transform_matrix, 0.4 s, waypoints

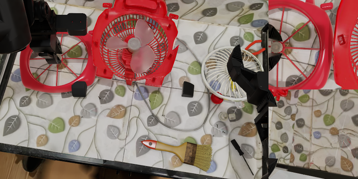R 473 -237 261, 96 12 -25, 12 -99 0, 94. L 467 281 52, -1 0 -100, -98 -18 1, 25. Camera 161 -6 776, 31 5 -95, 15 -99 0
right matrix: 0.249 0.118 0.961 0.473 0.025 -0.993 0.115 -0.237 0.968 -0.004 -0.250 0.261; gripper: 0.094
left matrix: 0.177 -0.984 -0.006 0.467 -0.984 -0.177 -0.004 0.281 0.003 0.006 -1.000 0.052; gripper: 0.025

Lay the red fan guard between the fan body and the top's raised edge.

left matrix: 0.066 -0.998 -0.004 0.499 -0.998 -0.066 -0.001 0.294 0.001 0.004 -1.000 0.049; gripper: 0.000
